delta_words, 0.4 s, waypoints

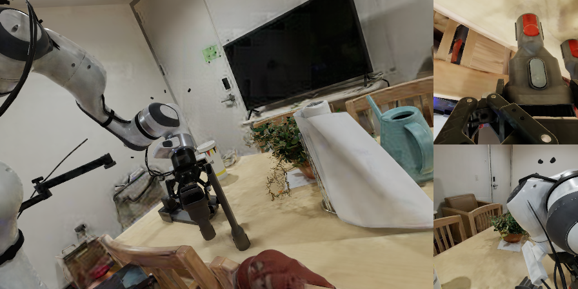R -194 303 736, -1 78 -63, 100 0 -2, 75. Camera 433, -9 22 97, 92 39 0

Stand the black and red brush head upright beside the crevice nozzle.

R left 2 down 19 away 4 tipaway 0 close 40
